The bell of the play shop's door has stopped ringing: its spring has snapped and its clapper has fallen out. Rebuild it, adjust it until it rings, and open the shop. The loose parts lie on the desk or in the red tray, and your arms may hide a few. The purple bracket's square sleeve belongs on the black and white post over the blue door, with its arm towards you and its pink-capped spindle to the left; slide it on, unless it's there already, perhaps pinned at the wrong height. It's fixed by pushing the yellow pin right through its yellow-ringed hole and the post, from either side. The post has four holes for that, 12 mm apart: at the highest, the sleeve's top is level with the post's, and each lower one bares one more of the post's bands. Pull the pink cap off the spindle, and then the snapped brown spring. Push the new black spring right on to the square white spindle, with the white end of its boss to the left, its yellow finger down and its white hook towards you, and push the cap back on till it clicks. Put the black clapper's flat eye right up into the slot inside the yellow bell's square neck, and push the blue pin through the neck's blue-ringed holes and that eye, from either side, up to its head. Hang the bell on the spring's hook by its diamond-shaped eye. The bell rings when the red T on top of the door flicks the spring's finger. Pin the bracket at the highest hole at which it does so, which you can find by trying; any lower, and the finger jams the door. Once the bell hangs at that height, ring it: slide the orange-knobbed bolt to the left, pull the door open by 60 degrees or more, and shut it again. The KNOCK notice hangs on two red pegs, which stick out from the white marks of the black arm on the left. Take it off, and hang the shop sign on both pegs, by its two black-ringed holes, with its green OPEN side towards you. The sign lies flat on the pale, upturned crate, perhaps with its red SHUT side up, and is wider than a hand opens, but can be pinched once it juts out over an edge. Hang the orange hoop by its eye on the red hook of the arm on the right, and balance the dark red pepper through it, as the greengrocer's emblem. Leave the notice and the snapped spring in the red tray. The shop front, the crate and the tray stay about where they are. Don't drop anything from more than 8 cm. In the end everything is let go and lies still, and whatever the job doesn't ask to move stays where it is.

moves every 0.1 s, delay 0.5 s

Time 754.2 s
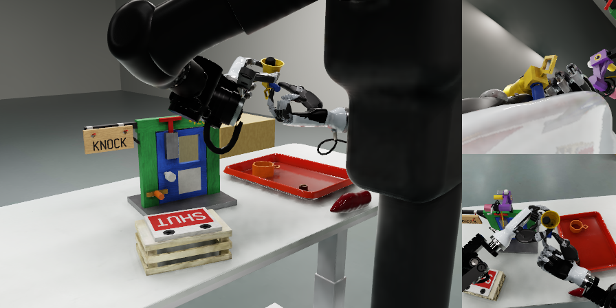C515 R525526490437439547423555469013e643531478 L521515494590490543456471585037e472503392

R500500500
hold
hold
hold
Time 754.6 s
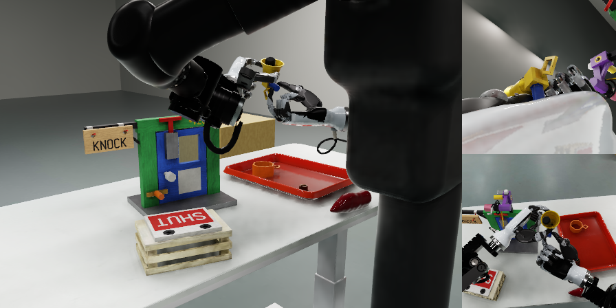C515 R524526490437440549423555468013e643532478 L521515494590490543456471585037e472502392

hold
hold
hold
hold
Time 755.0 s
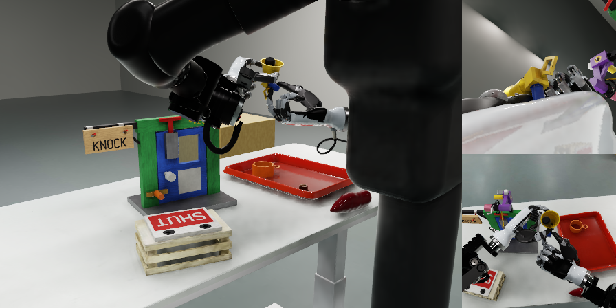C515 R524526490437440549423555468013e643532478 L521515494590490543456471585037e472502392

R499499501
R499499503
R499499502
R499499502
R500499502
R500499502
R500499502
hold
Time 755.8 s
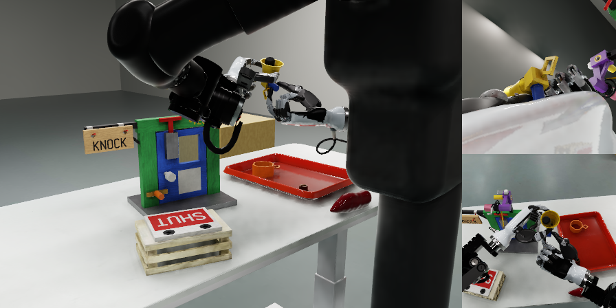C515 R524526490437439548423555468013e642532478 L521515495590490543456471585037e472502392

hold
R500500501499501499518
R500500501499501499518
R501499501500501500512
L498499501
L498499501
R500502500
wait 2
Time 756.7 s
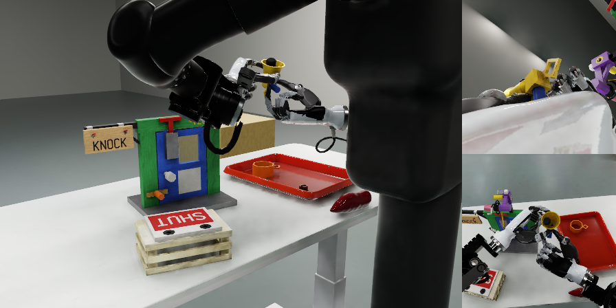C515 R524525491437440549423555468020e642532478 L521516494590490543456472585037e472502392

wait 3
R504503492
R507506484
R511507484506499498500
R513509489512499497500 Le504509494
R513510499517499495500 Le505511493
R511510506520498494500 L501505498
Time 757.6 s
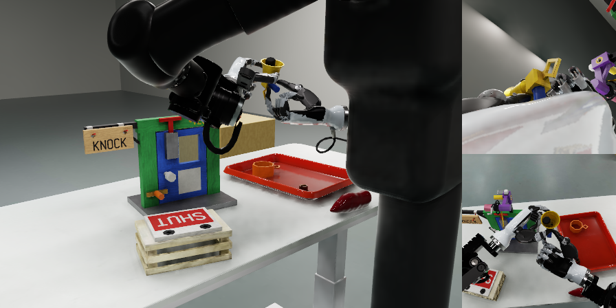C515 R524525491437440549423555469020e643532478 L521515494590490543456471585037e472503392

R511509512524498493500
R512508512526498493500 L500498500
R513509514529498492500
R514509516531497492500 Le505510494
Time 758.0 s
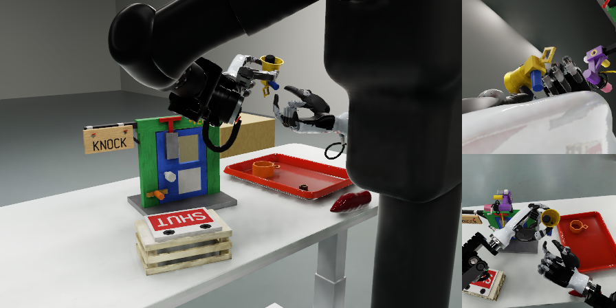C515 R528529485435436541425561475020e647530477 L521515495590490543456471585037e473504391

R514508519532497492500 Le505510494
R515508519532496491500 L501503499
R515507519531495491500 L501501497497500497490
R515506519531495491500 L500500495495500493490
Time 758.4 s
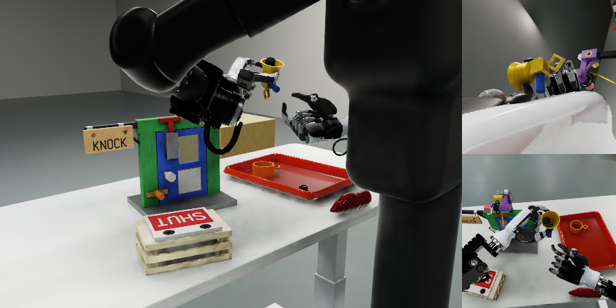C515 R533534489427434516432574497020e651524483 L521515494590490543456471585037e473505390

R515506520531495491500 L500505488488501486490
R515505520531494491500 L501507483483501481490
R515504521531493490500 L501508478482501477490
R515504521531493490500 L501508476482500475490
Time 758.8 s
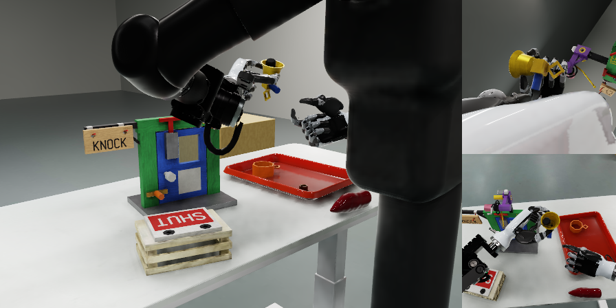C515 R539538496419444482441576528020e655516491 L521516494590489543456473585037e474507388

R516504521531492490500 L501510476481499474490
R516503521530492489500 L501509477482499474490
R516502522529492489500 L500508479483500473490
R517502522529491489500 L499507481483500473490
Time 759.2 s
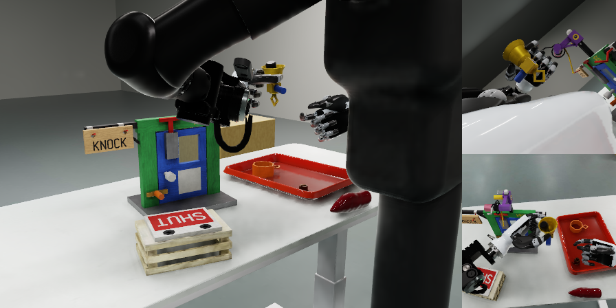C515 R546542504416469455447565555021e658506496 L522518489586476545454500589037e474506383

R518501522529491488500 L498505483485500473490
R518500522529491487500 L497504484486499472490
R518499523529491487500 L496504487487499472490
R518499523528491487500 L496503488488499472490
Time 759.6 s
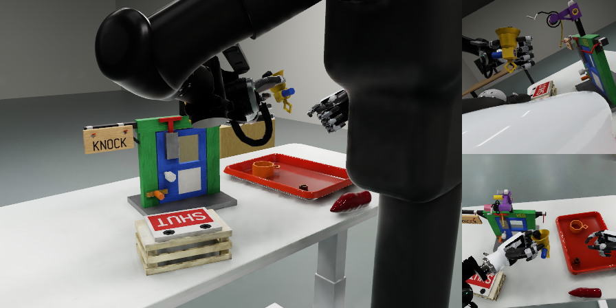C515 R553544513420506440448544573021e660496500 L523522481572458555461542582037e474506374

R516499520524492488500 L494501490489498471490
R514499517520493490500 L494500491490498471490
R510499511514494493500 L493499493491497471490
R507499508510496495500 L492498495491496471490
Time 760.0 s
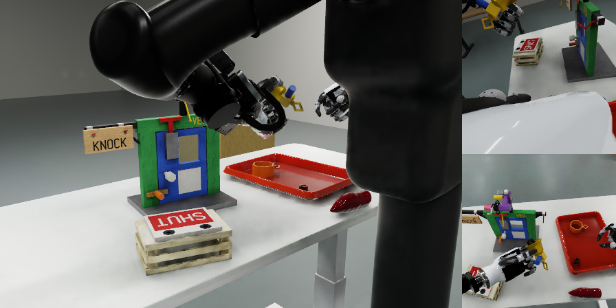C515 R560545522433545441444521580021e662487502 L522526474550446568485572568037e475505367

R503499504505498497500 L491498496492495470490
R500498501 L491496496494495470490
L490495497495494470490
L489495499495493470490
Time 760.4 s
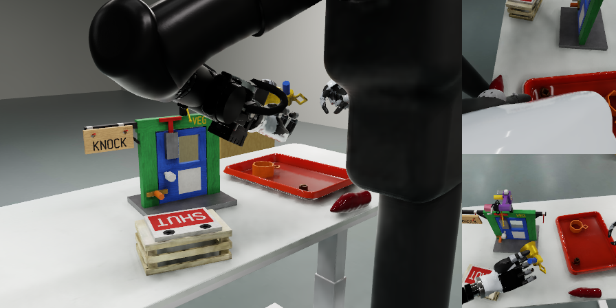C515 R567545530449573455436504577021e662480502 L520528470518444581522582552037e477504362

L489494500496493470490
L489493500498493470490e505504495
L488492500499492470490
L487492501500491470490
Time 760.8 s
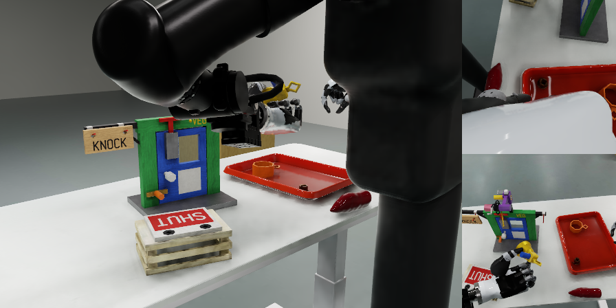C515 R568545532452577457435502576021e662479502 L517529469491453588551574545037e479505359

L489491500500490470490
L490491499499490470490
L491489499499489471490
L492489498500488471490
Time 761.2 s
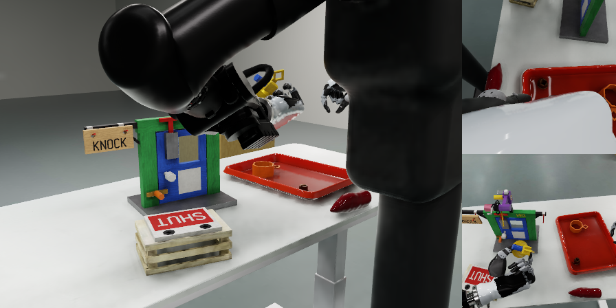C515 R567545531452577457435502576021e662479502 L514529469463473589575548546037e481507357

L494490498500488475490
L494491498500489479490
L494491498501491485490
L493492498502493490490
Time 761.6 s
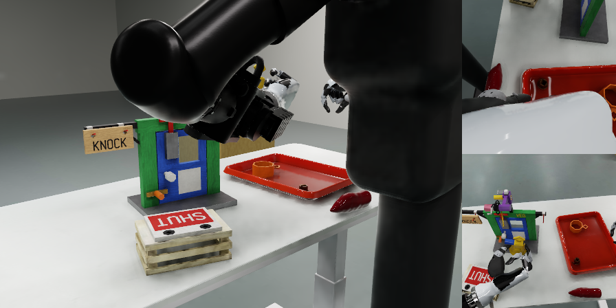C515 R567545531452577457435502576021e662479502 L511528469445499583582515555037e484510355

L492493499502495495490
L492493499502496500490
L491494499502497502490
L492494500503497502490
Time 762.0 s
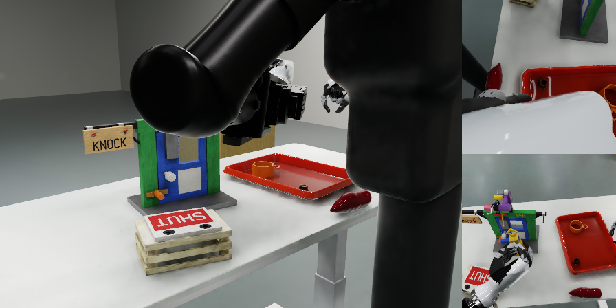C515 R567545531452577457435502576021e662479502 L512526468439524575575489565037e489514353

L492494500503497502490
L491494500503497501490
L494497499
L497499499
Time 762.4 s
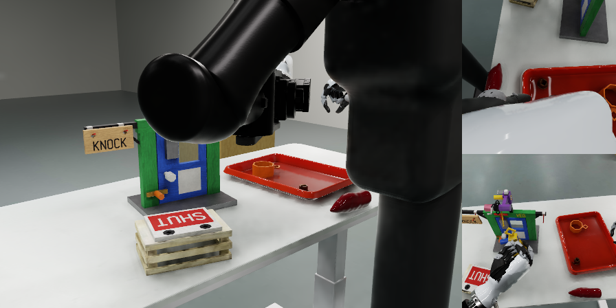C515 R567545531452577457435502576021e662479502 L512525468438529573572484567037e491516353

L498499500
L498499500
hold
hold
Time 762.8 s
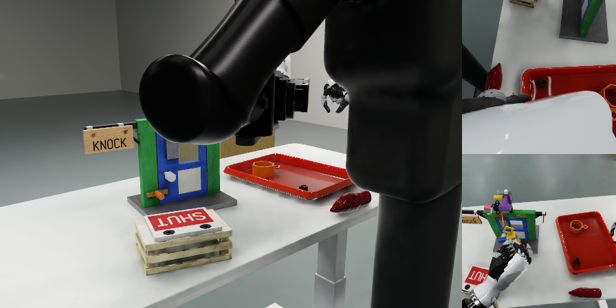C515 R567545531452577457435502576021e662479502 L510524468437527573571483568037e491516353

Le512506495
Le525513490
L503503499e533516490
L501502499e535516491
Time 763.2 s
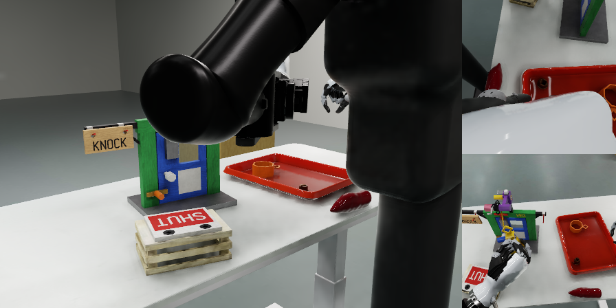C515 R567545531452577457435502576021e662479502 L510524468436527572571482569037e492516352

Le539516492
L498501499e543516494
L498502499e547515496
L497502498e549514498
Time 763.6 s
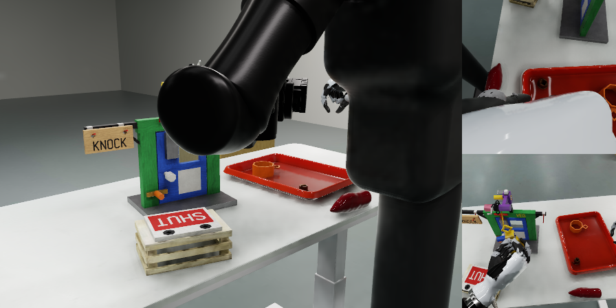C515 R567545531452577457435502576021e662479502 L510524468436526573571483568037e497519351

L497503498e550513501
L497503498
L496503498
L496502498
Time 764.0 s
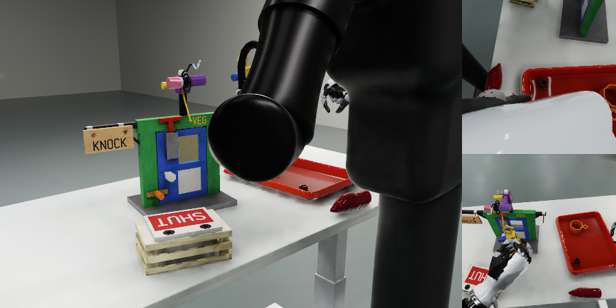C515 R567545531452577457435502576021e662479502 L511523469437526573571481568037e508524349

L498502499
hold
hold
hold
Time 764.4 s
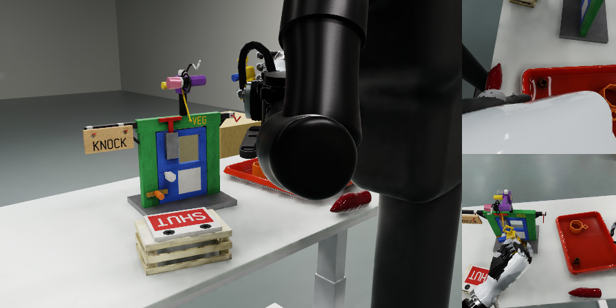C515 R567545531452577457435502576021e662479502 L511523468437527573570481568037e519527349

hold
hold
hold
hold
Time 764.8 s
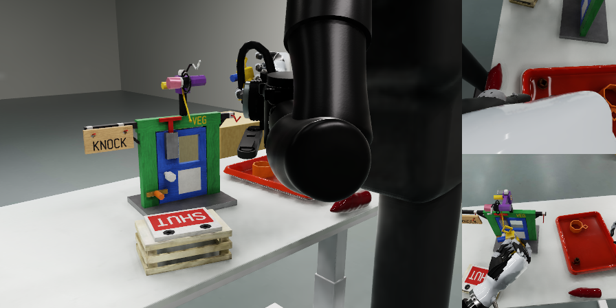C515 R567545531452577457435502576021e662479502 L510524468437527572571482568037e521527349

hold
L491498499500500504490
L482496499500500507490
L473494498500501509490
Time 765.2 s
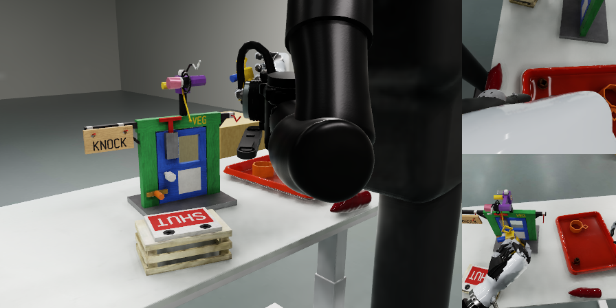C515 R567545531452577457435502576021e662479502 L510524468436527572571482569037e522527349

L468492498501501511490
L467492498501501512490
L468493498501501511490
L474497501500501509490
L481501504500501506490
L488503506501500503490e483496505
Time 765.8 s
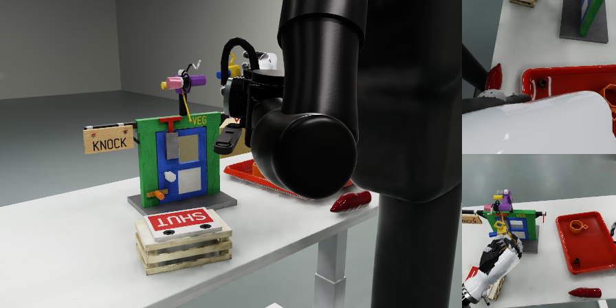C515 R567545531452577457435502576021e662479502 L501522467434520572572489569037e517526348

L493506507e486497505
L495506507
L496504506
L497503506
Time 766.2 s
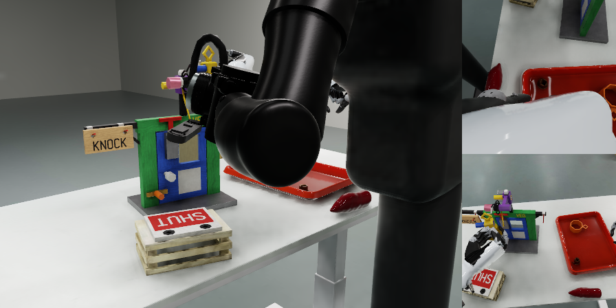C515 R567545531452577457435502576021e662479502 L489521467432511573573498568037e508524349

L498504506
L498505506
L498505507
L497505507501501501490e493500507
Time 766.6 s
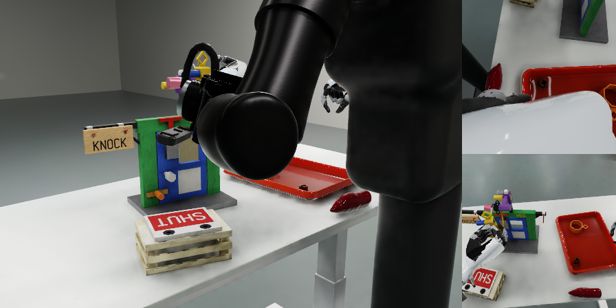C515 R567545531452577457435502576021e662479502 L486524469432509573573500568037e504523351

L497504507e492500507
L496505505
L497506504502500501490
L499507503
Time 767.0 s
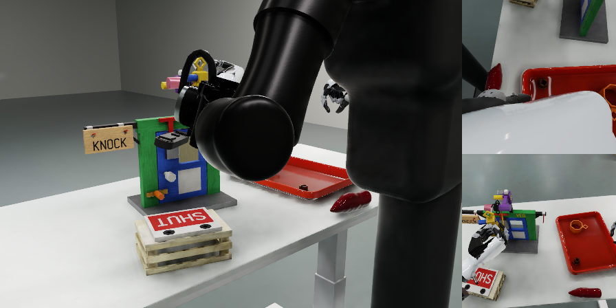C515 R567545531452577457435502576021e662479502 L485526471432509572573500569037e504525353

L500507501
L501506500
L501508500501500500490
L501505500
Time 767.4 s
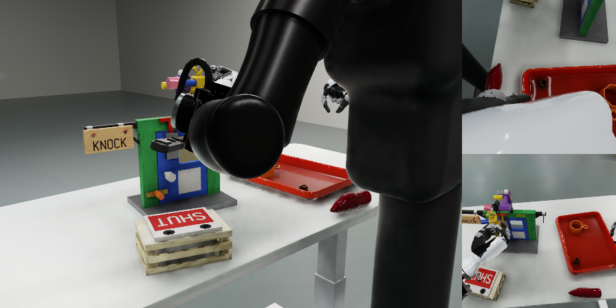C515 R567545531452577457435502576021e662479502 L484529474432508573573500568037e502525355

L500502500
hold
hold
L500500500501500500521
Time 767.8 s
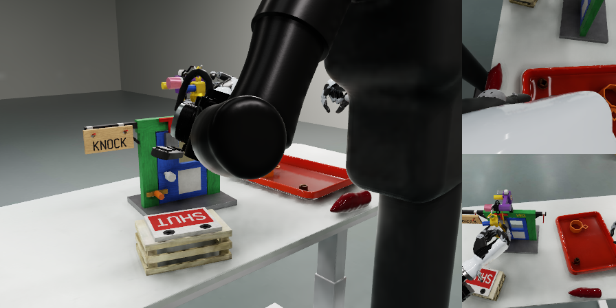C515 R567545531452577457435502576021e662479502 L484532474432506573573499568037e503526356

L500500500501500500521
L501500500500500500517
L500500500500500500505
hold
hold
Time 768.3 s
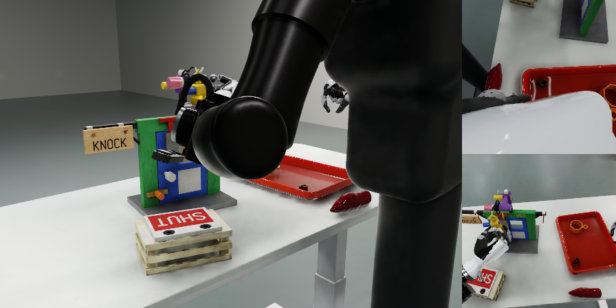C515 R567545531452577457435502576021e662479502 L483533474432506573573499568037e503526356

hold
hold
hold
hold
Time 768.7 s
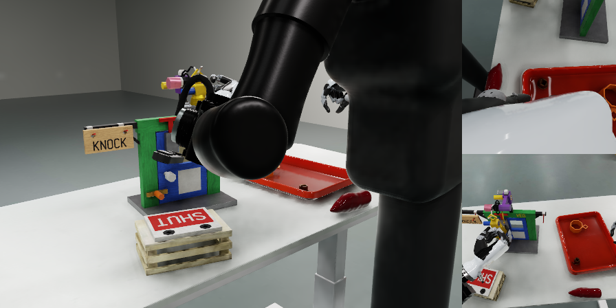C515 R567545531452577457435502576021e662479502 L484533474432506573573499568048e503526356

hold
L506499493
L512499487
L519504480499501500500
L522509476497502499500
L519529477492504497500
L515545480488506497500
L500557494483506498496
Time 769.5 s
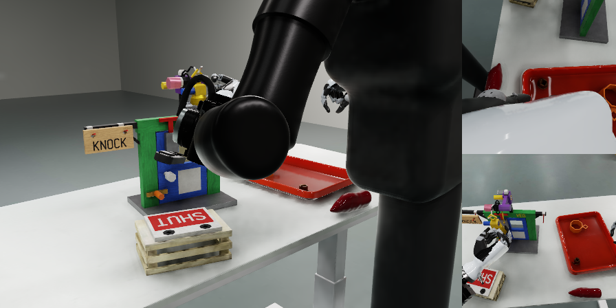C515 R567545531452577457435502576021e662479502 L485532472432506573573498568048e504525354

L488560508481505499500
L473553520481503501493
L466547526481503501494
L460540529480502502492e462498546
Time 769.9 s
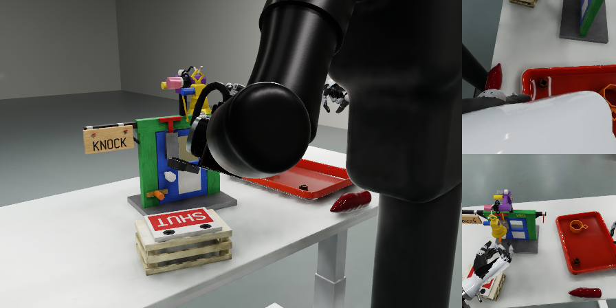C515 R567545531452577457435502576021e662479502 L493540464436512576576501565048e506523348

L457536529478500502495e460492551
L454527524483500511500
L463522521490502516500
L479516513495502513500
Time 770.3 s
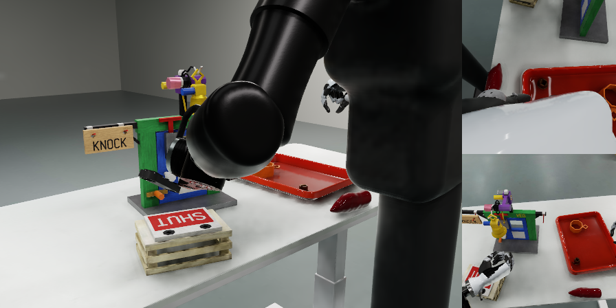C515 R567545531452577457435502576021e662479502 L487564466441535573580517557046e500523355

L486508509499501510500e491494514
L494503504501501505500e492494507
L493497502
L497498501
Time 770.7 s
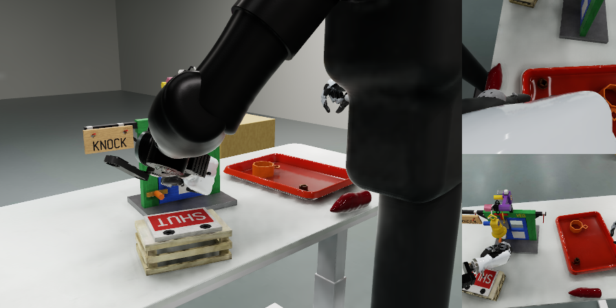C515 R567545531452577457435502576021e662479502 L471580474438549561578538549039e488522372

hold
hold
hold
hold
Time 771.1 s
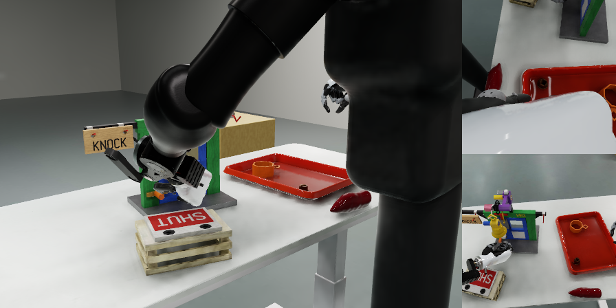C515 R567545531452577457435502576021e662479502 L467585477434543561574548547039e486521378

L497501503
L495502504
L496503505
L498503505
L498503505e494494508
L499502504e493493508
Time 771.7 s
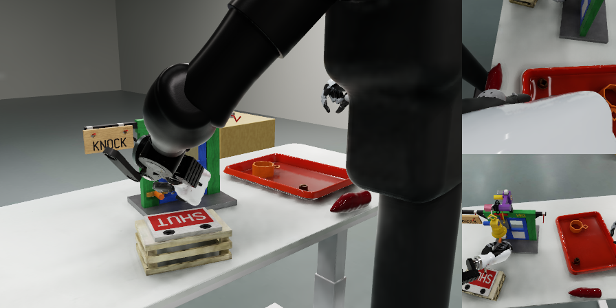C515 R567545531452577457435502576021e662479502 L466584477433543561574548547039e486521378

L492498504
L495500503
L498503502
L500503503
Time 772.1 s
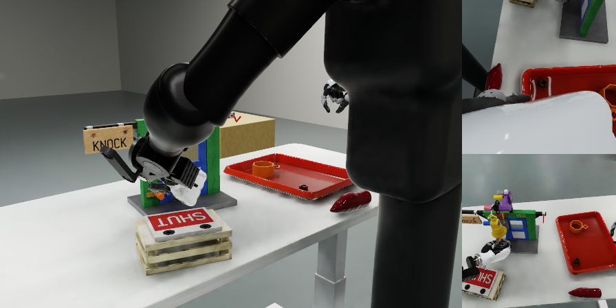C515 R567545531452577457435502576021e662479502 L464586479434543561574548547039e485521381

L499502503
L500501503e496495505
L500502502e495495505
L495499503
